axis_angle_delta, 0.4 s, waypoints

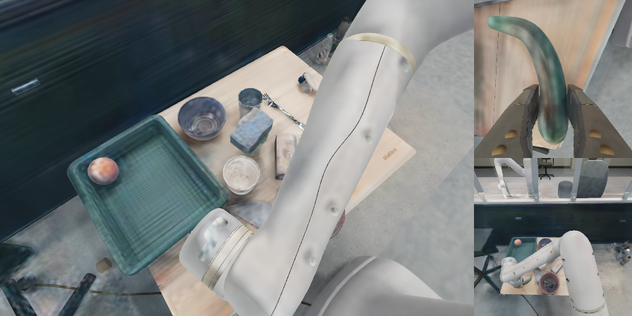R 373 226 58, 0 0 -100, -98 -18 0, 32. Camera 369 239 617, 34 -30 -89, -65 -76 0

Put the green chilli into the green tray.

position: 9.0 2.2 6.7; rotation: -0.07 0.00 -1.00 4.9; gripper: 0.0
